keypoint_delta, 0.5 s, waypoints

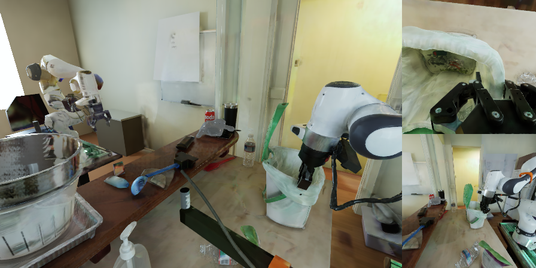R 324 389 563, -6 98 17, -46 12 -88, 32. Camera 580, 0 34 94, 100 0 0

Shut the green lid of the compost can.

R502477500508499516491503485
